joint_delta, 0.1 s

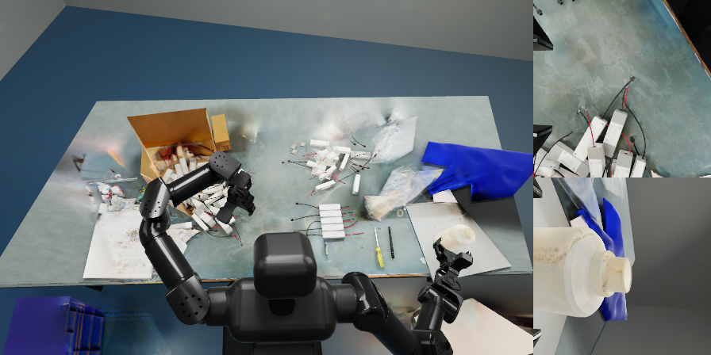R joints 36 -39 -31 -69 -55 -18 7, 275 -785 121, 81 -56 -17, -57 -82 -1, 107. L joints -93 37 -99 -91 -12 -66 -73, 398 127 238, 0 0 -100, 51 86 0, 70. Camera -95 48 1373, 49 -2 -87, -2 -100 1

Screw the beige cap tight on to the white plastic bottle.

R561520475439494501486499 L500500500500500500500501
